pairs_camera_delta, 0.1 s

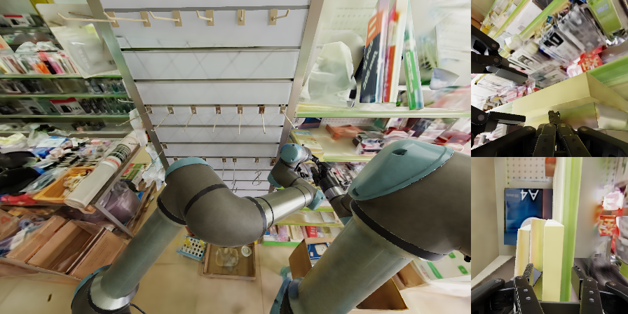R 423 41 817, -9 -66 75, 1 75 66, 51. L 399 -10 828, 61 2 79, -69 -48 55, 0. Camera 594, -1 -75 -67

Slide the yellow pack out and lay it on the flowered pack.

R: position x=-3 y=-9 z=+10 rotation rx=+0.1 ry=+0.0 rz=-0.2 grip=-5 | L: position x=-2 y=-11 z=+12 rotation rx=+0.0 ry=-0.6 rz=-0.6 grip=+1
